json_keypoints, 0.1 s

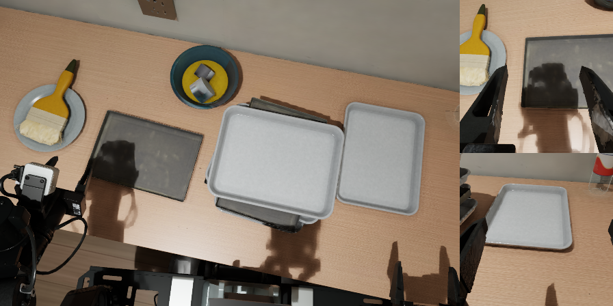R 136 -335 166, 100 -2 -3, -2 -100 2, 94. L 269 341 240, 85 -4 -53, -14 -98 -15, 58. Camera 184 44 865, 21 2 -98, 8 -100 0
{"right": {"points": [16.2, -333.3, 170.5, 137.1, -278.5, 165.5, 135.1, -392.4, 167.4]}, "left": {"points": [167.7, 346.5, 303.8, 263.9, 303.1, 234.5, 275.0, 379.8, 246.2]}}

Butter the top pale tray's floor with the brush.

{"left": {"points": [267.9, 395.4, 288.1, 346.4, 351.0, 199.9, 360.3, 426.9, 208.2]}}
